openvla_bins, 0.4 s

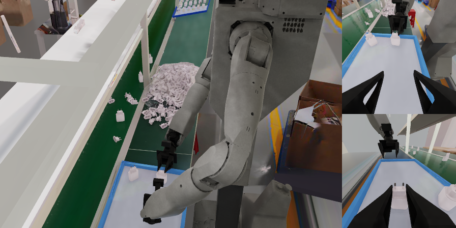R -43 264 1810, -26 62 -74, -97 -15 22, 31. L -50 362 1623, 9 -2 100, 99 8 -9, 69. Base. Head 0 60. Camera 1328, 0 -83 -56

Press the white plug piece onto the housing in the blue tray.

126 132 135 129 128 129 44 128 128 128 128 128 128 198 128 128 128 128 128
